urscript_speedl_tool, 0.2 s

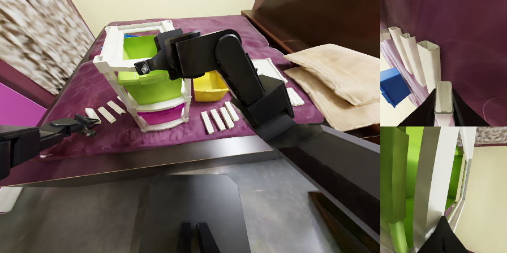R -83 181 362, -52 38 76, -21 -92 32, 0. L -570 547 350, 24 69 68, -46 70 -55, 20. Base. Camera 590, 0 87 50, 100 0 0

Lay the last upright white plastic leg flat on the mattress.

speedl(in_tool([0.000, 0.000, 0.000, -0.03, 0.01, -0.01]), a=5) # right
rq_move(255) # right
speedl(in_tool([0.009, 0.025, 0.019, 0.00, 0.02, -0.01]), a=5) # left
rq_move(255) # left
set_base([0.000, 0.000, 0.00])
